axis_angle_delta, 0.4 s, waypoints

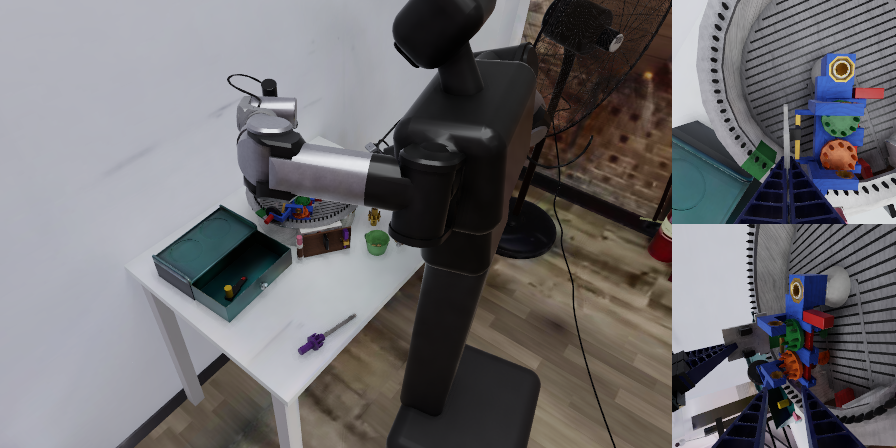R 316 -94 159, 83 33 -46, -41 -19 -89, 29. L 451 -17 171, 15 -27 -95, -92 -39 -3, 4. Camera -151 858 1044, 31 -65 -70, -90 -44 1

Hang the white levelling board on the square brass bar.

left position: 0.1 -0.1 -2.8; rotation: 0.44 0.61 -0.66 3.2; gripper: 0.0
